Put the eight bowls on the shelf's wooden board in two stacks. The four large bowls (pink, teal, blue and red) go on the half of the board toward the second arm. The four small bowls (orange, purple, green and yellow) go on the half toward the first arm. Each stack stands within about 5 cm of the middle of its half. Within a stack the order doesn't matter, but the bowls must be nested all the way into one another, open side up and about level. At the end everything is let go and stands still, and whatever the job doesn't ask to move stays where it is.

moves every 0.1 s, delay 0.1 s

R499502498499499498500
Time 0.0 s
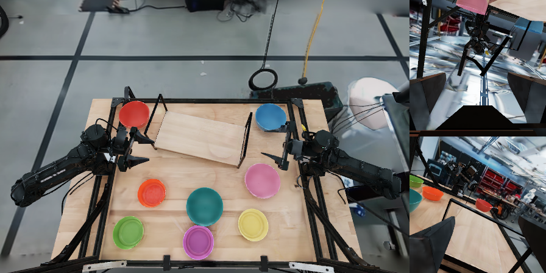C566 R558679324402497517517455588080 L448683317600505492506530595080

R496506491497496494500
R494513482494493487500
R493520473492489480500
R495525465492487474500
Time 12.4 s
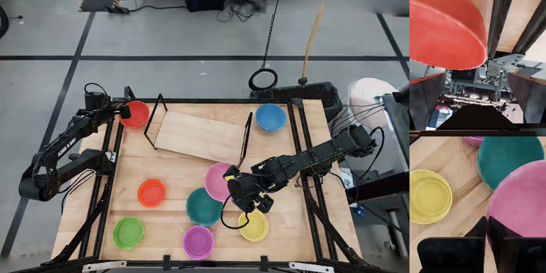C566 R530692278471595490426484566002 L401705376512569571401516500080

hold
hold
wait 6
R495501510500505500498
R483505533500519499498
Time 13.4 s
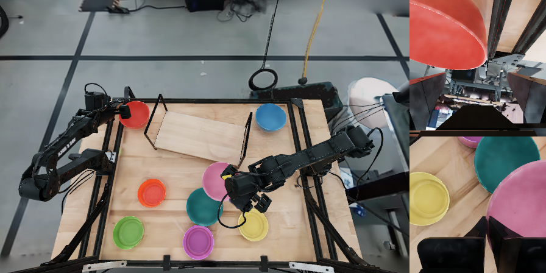C566 R529692278471595490426484566002 L401705376512569571401516500080

R471508565500537499498
R468511588500549500498
R475512595500551501498
R485511585500544501498
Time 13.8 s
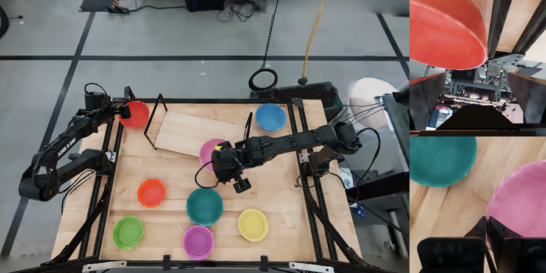C566 R519695305471595506469485594002 L401705376512569571401516500080

R494507557500529501498
R499503524501512500498
R499500505
hold
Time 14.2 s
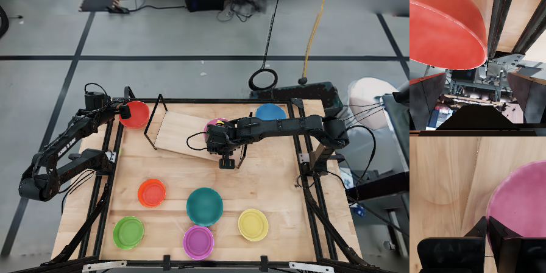C566 R517698324474595516502484599002 L401705376512569571401516500080

hold
hold
hold
R500504499 L500505500500500499460
R500509499 L500511500500500500460
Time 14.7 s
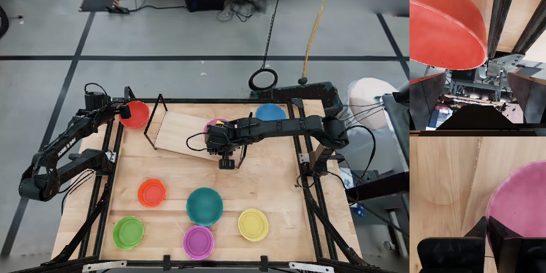C566 R517698324474595516502484599002 L401705376512569571401516500074

R501510499 L500513501500500500469
R500508499 L501512501500500500488
R501506499 L500513500500500500485
R500504500 L499513500500500500487
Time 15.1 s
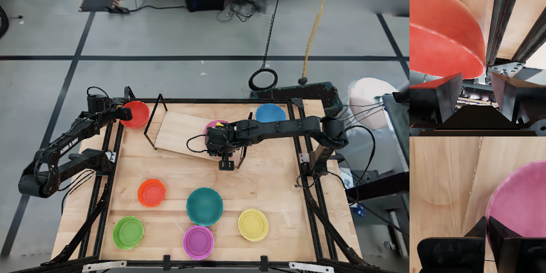C566 R517702323474595516502484599002 L401711376512569571401516501032

R500502500500500500534 L499509500500500500469
R500500500500500500534 L500504501500500500475
R501497500500500500525 L500502501500500500488
R501494500500500500506 L500501500
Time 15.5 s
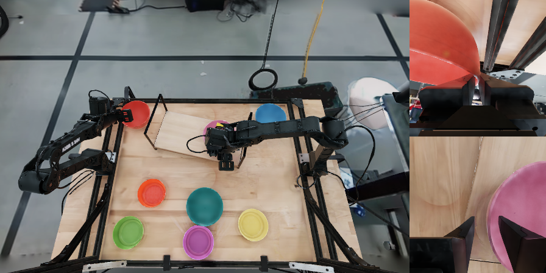C566 R517702323474595516502484599035 L400713376512569571401517500004

R501491499
R500490500 L500500500
R500492500
R500492500 L500495500
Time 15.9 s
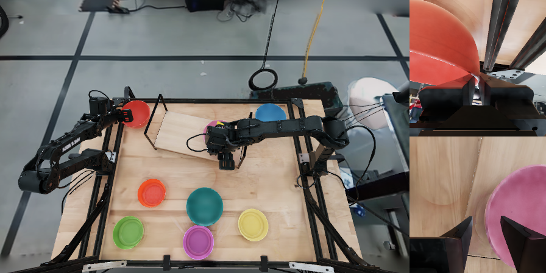C566 R517698323474595516502484599035 L400713377512569571401517500004

R501491499 L500489500
R500489501499499500500 L500485500
R500489502498498500500 L500485500
R500493503498498500500 L500490500
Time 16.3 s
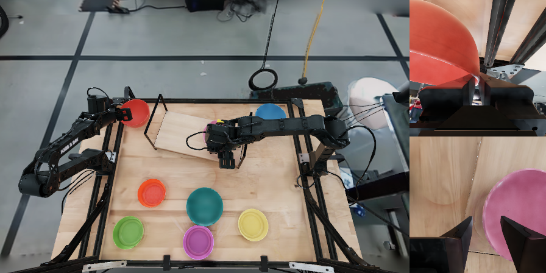C566 R517694324473595515501484599035 L400709376512570571401516500004

R500496502498497500500 L500496500
R500498502 L501498501
R499497502499497500500
R500497502498497500500
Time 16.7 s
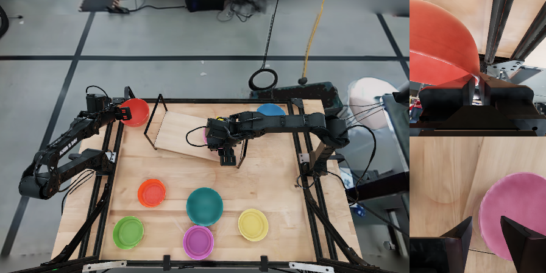C566 R517693325473595513498486599035 L400708376512570571401516500004

R500497501
hold
hold
hold
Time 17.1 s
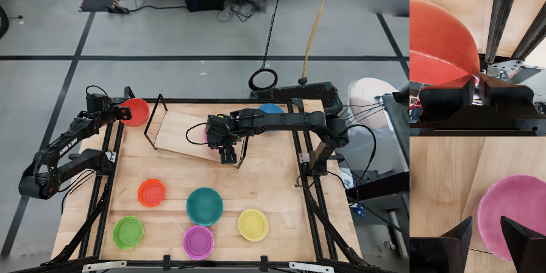C566 R517692326472596511496488599035 L400708376512570571401516500004

hold
R499504490498497501500
R498512464494489502500
R501523430488478503500
R509530404484469504500
R523532392481464504500
